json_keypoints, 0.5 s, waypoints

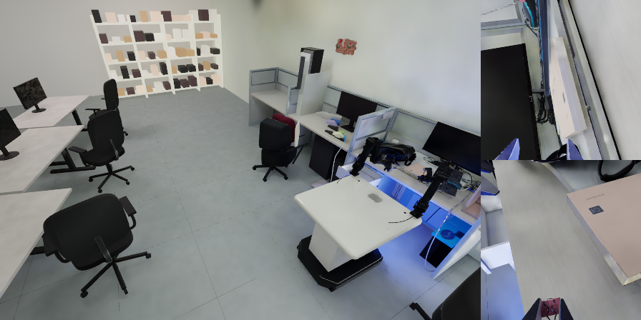R 386 -73 420, 31 85 -42, 93 -36 -3, 15. L 362 127 420, 66 -73 -18, -7 18 -98, 36. Camera -1858 -800 1719, 38 74 -55, 89 -45 0
{"right": {"points": [348.3, -175.3, 471.3, 369.7, -67.0, 421.0, 402.4, -79.7, 419.9]}, "left": {"points": [283.0, 214.1, 441.7, 360.4, 131.7, 392.7, 364.5, 121.9, 447.6]}}

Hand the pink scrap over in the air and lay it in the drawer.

{"right": {"points": [364.0, -141.1, 471.3, 377.9, -31.3, 424.0, 397.7, -35.9, 423.5]}, "left": {"points": [305.3, 166.1, 441.5, 381.3, 77.7, 401.7, 381.0, 70.1, 456.3]}}
